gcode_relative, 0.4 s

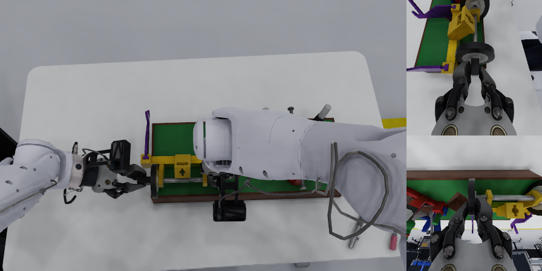R 419 13 127, 2 0 -100, 4 100 0, 13. L 427 200 96, -3 -86 -50, -100 4 -1, 17. Camera 139 72 1019, 39 -2 -92, -6 -100 0

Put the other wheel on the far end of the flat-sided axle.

T1 G91 G1 X-0.1 Y7.9 Z-0.4 A-0.2 B0.0 C0.0 S0.0
T2 G91 G1 X0.0 Y0.0 Z0.0 A0.0 B0.0 C0.0 S0.0
